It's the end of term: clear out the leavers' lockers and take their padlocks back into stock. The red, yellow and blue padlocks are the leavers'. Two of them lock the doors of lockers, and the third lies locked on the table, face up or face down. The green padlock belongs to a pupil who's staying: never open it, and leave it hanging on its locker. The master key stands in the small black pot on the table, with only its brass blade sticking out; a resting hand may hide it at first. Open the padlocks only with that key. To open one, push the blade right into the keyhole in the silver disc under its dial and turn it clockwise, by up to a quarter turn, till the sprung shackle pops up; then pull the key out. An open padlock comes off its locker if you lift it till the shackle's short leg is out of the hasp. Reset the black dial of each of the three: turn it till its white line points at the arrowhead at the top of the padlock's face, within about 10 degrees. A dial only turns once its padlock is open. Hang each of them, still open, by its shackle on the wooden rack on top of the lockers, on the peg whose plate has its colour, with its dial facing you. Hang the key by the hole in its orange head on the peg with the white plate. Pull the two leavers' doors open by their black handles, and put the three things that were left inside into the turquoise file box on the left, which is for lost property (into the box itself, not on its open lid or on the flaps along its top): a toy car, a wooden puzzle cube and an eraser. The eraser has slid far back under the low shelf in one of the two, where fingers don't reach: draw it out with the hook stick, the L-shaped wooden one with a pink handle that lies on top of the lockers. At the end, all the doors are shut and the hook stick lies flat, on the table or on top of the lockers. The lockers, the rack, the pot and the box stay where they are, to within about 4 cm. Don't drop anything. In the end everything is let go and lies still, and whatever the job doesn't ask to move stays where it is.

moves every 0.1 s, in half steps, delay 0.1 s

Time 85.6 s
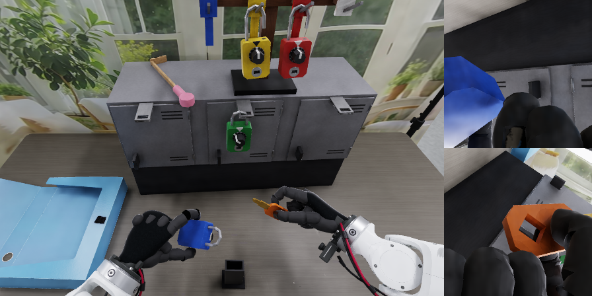C544 R530626333401508491507482402004e615570253 L482634322566572522518457588054e400603217

L531466518522532500490
L531466518522532500490
L531466518521532498490
L531466518520532499490
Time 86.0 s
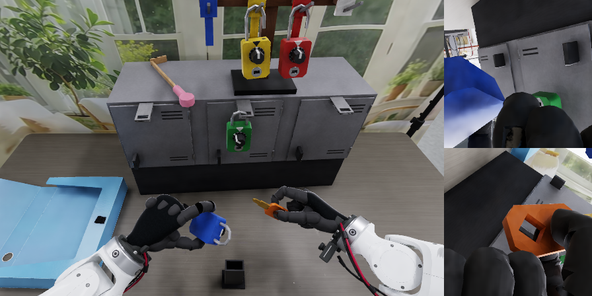C544 R530626333401508491507482402004e615570253 L490626325572568517537443574054e399604228

L532466519520530499490
L532464519521530498490
L533464517521532498490
L532464519521532498490
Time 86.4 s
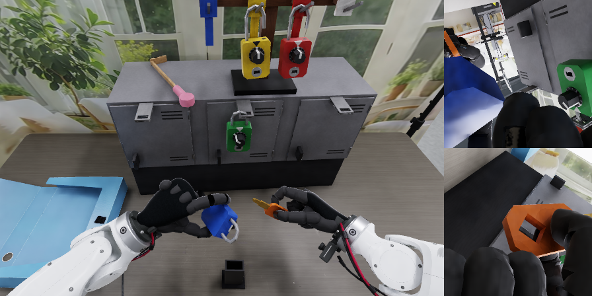C544 R530626333401508491507482402004e615570253 L497619327576565509551433554054e401605240

L531466520520528499490
L525472519517524498490
L520478512513520500490
L512488510507510501490
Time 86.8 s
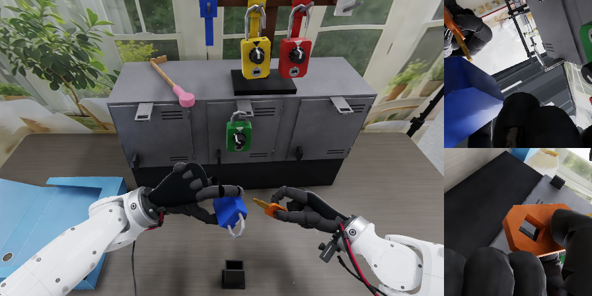C544 R530626333401508491507482402004e615570253 L503613329578563502559426533054e406605253

L511490508506508499490
L512490505506510499490
L510488506506510499490
L508488507506510499490
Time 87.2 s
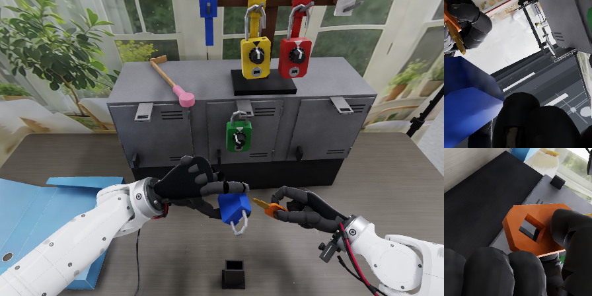C544 R530626333401508491507482402004e615570253 L505611330578563499561425525054e408604259

L510490506504510500490
L510490506506508499490
L507492505504506500490
L503496505
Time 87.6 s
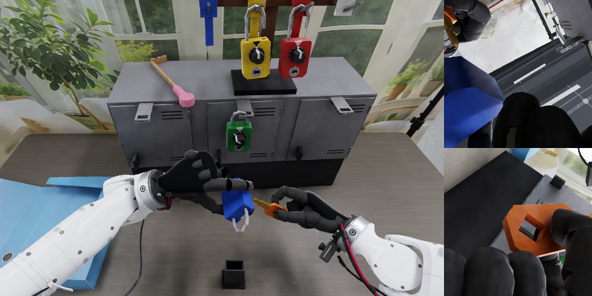C544 R530626333401508491507482402004e615570253 L507609331578562497562423518054e410603264

L502498504
hold
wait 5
R491488500498502501500
R480478501
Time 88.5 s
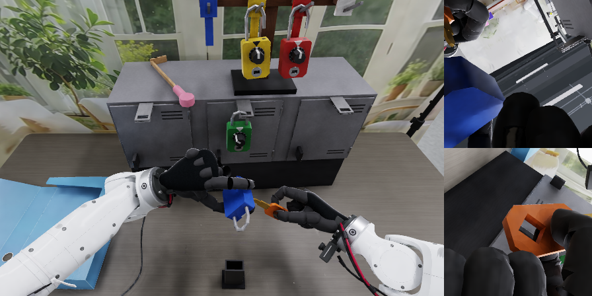C544 R530625333401508492507482402004e615570253 L507608332578563497562424517054e411602265

R472468498
R472468498
R484480499
R495492498
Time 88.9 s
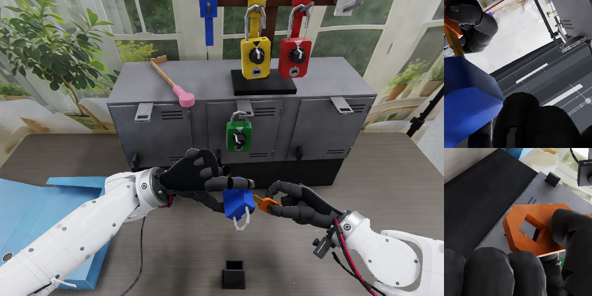C544 R525620334401508492506481402004e616568253 L507608332578563497562424517054e411602265

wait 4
R496500497
R494500496
R491500496
R491502496500502500500
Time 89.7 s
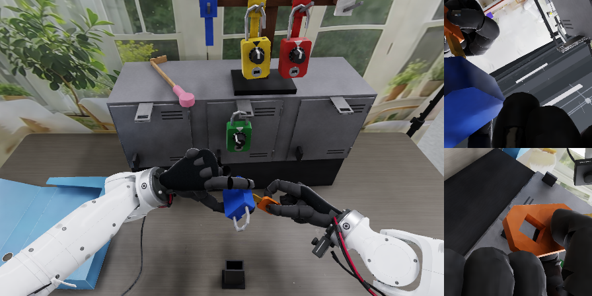C544 R525620333401508492506481402004e616568253 L507608332578563497562423517054e411602265

R489498496
R487494496
R486490498
R487488500
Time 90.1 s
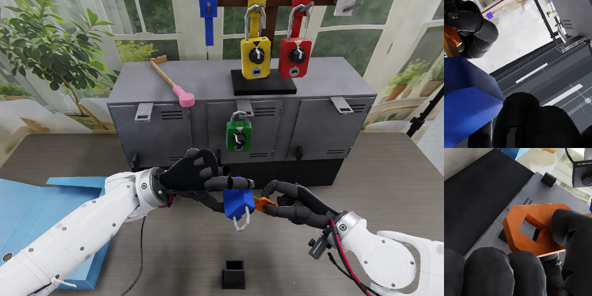C544 R523619333401508493505481402004e616568253 L507608332578563496562423517054e411602265

R489490501
R493494499
R496498500
hold
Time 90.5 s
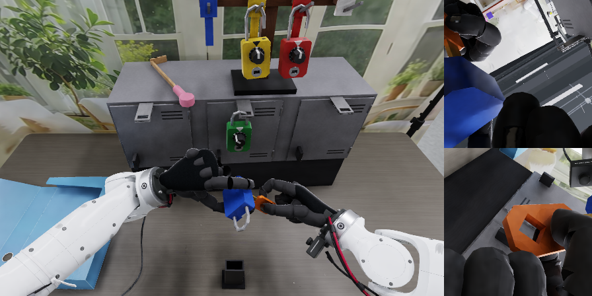C544 R521618333401508493505481402004e616568253 L507608332578562496562423517054e411602265

hold
R504504500
R509508500
R513512498
R513514498
R513514498
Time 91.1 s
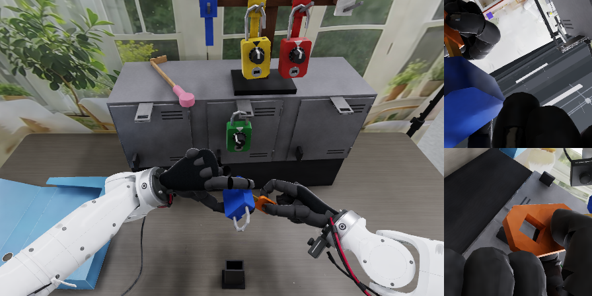C544 R523619333400507493506482402004e616568253 L507608332578563496562423517054e411602265

R513514500
R510510497
R505506497
R501504497
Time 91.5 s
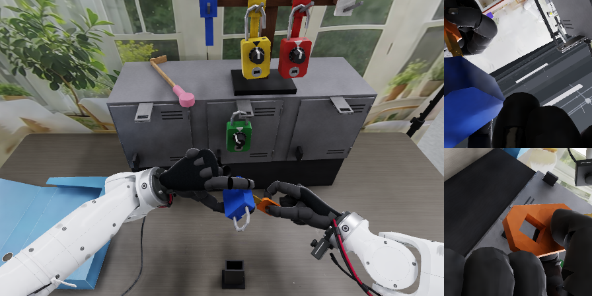C544 R525620333401507493505482402004e616569253 L507608332578563496562424517054e411602265

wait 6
R498498501
R496494502
R492490502
R487488502
R487486502
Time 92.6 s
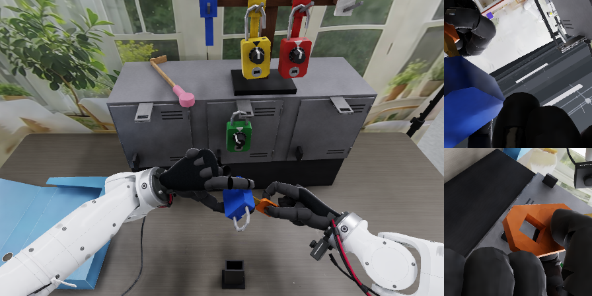C544 R523620332401508493506481402004e616568253 L507608332578563496562423517054e411602265

R488484504
R493488504
R495492503
R496492502
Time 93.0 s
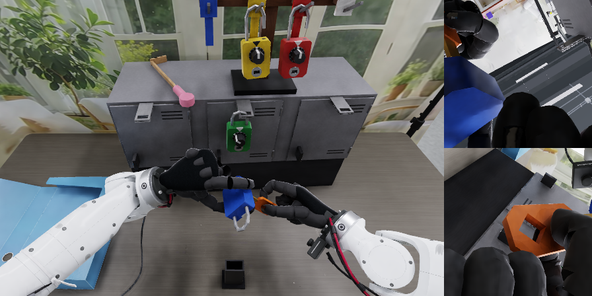C544 R522619333401508493505481402004e616568253 L507608332578562496562423517054e411602265

R496492502
R496494502
R496494502
R498494501
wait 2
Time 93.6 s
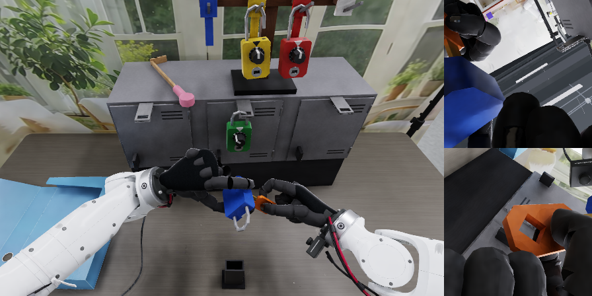C544 R522618333401508493505481402004e616568253 L507608332578562497562423517054e411602265

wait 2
R496496500
R488492499
R487490500
R485488501
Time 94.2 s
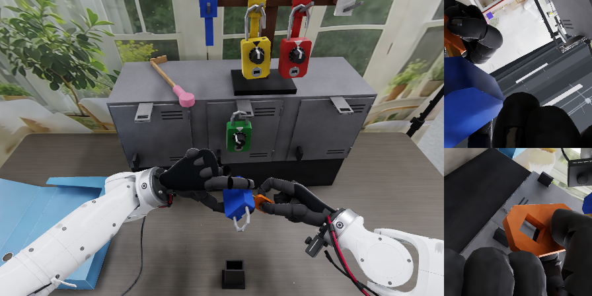C544 R521617333401508493505481402004e616568254 L507608332578563496562423517054e411602265

R489492501489488501500
R494498501478478500500
R500498504475478499500
R500498504475478499500
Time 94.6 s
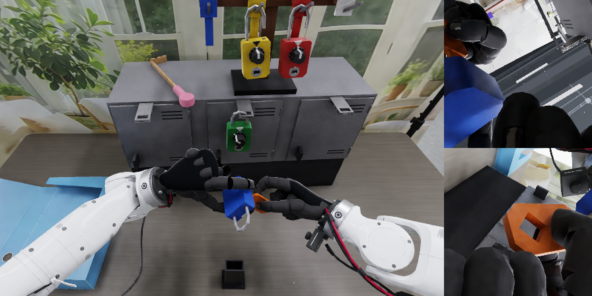C544 R519616333402506482515470406004e616567255 L507608332578563496562423517054e411602265

R500498504475478499500
R498498505475478499500
R498500505476478501500
R498500505476478501500
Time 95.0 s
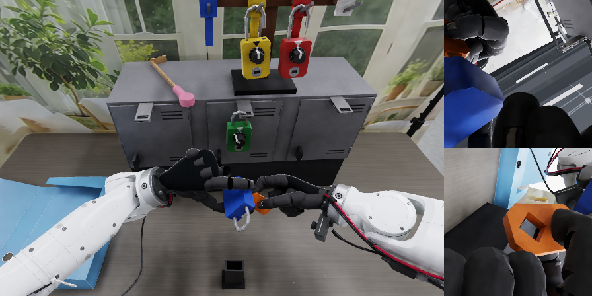C544 R519616333406500466530452417004e614566259 L507608331578562496562423517054e411602265

R498500505475478499500
R498500505475478499500
R498500505475478499500
R498502505475478499500
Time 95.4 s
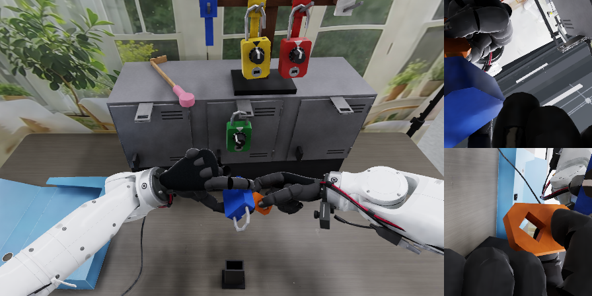C544 R519616333413492451543438434004e610567266 L507608331578562496562423517054e411602265

R498502505473478500500
R498502505473478500500
R498502505475478499500
R498504505473478500500
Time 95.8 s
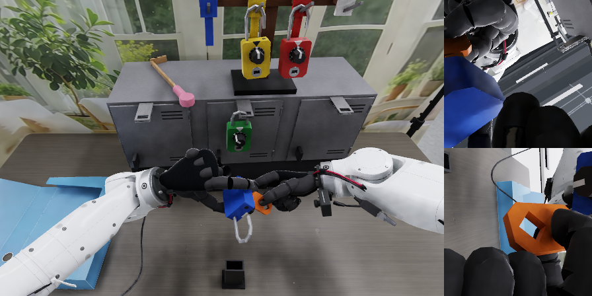C544 R519616333422481440552427456004e604568274 L507608331578562496562423517054e411602265

R498504505484488499500
R498504505
R513514503
R526524503
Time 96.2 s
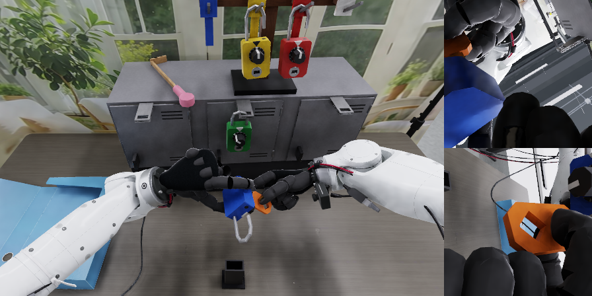C544 R519617333428475436556424467004e599570279 L507608332578563497562424517054e411602265

R541538502502504499500
R543540501504506498500e505520484
R531530500
R525520501504506500500
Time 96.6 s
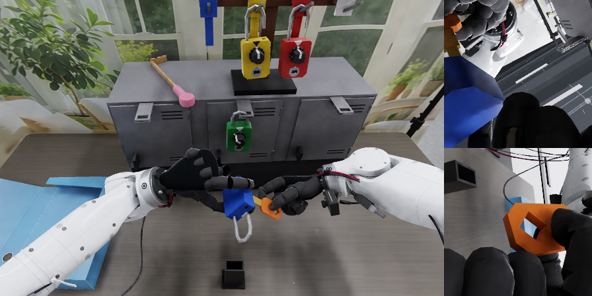C544 R525623333426477437555424464004e599572277 L507608332578563497562424517054e411602265

R523520502507508501500
R525524501506508499500
R520520499504506498500
R518514500
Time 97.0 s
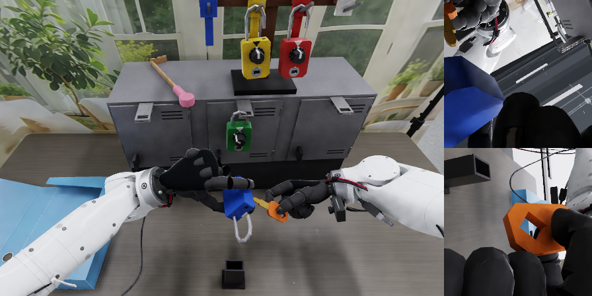C544 R530626333424479439554427458004e601574275 L507608332578563497562424517054e411602265

R515512499502504499500
R513512500504504500500
R513514500
R513514503502504499500
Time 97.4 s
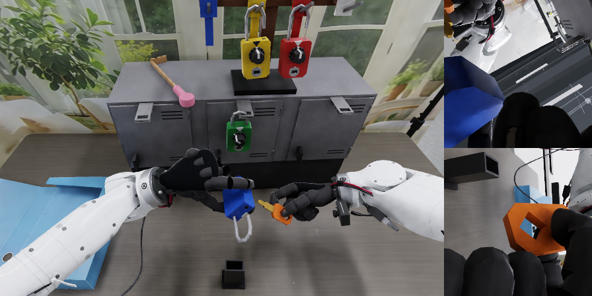C544 R533628333423481440553428455004e602574274 L507608332578563497562424517054e411602265

R508510503
R504506500
R503502501
hold
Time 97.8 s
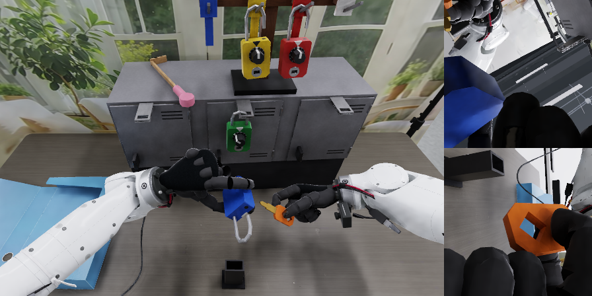C544 R534629333422481441552428454004e602573273 L507608332578563497562424517054e411602265

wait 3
R505474502512496487500
R510446502522492477500
R509422504527490477500
R507426501527488477500
R507426501527488477500
